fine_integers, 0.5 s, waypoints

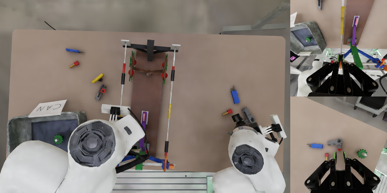R 349 -382 59, 12 -41 -91, -91 -42 7, 31. L 299 97 228, -26 5 -96, -10 -99 -3, 10. Camera 455 -8 852, 2 2 -100, -1 -100 -2
34859,-38158,5850,23815,-14970,4636,3068,29938,9724,22767,-30691,1493,4181,1029

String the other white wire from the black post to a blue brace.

34767,-38156,5755,23864,-14901,4524,3099,30338,9719,22567,-30726,1479,4116,33
